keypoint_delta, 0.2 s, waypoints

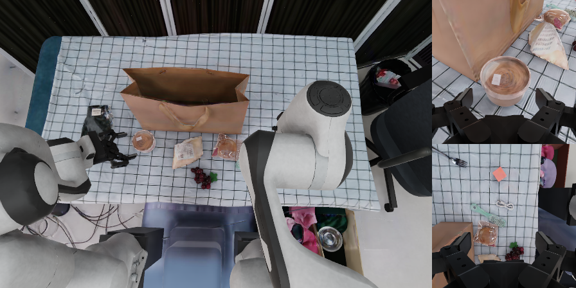R 173 701 176, -1 100 1, -3 1 -100, 85. L -326 962 251, 69 61 38, 48 0 -87, 85. Camera 1026, 0 97 26, 100 0 0

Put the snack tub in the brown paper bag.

L502504500
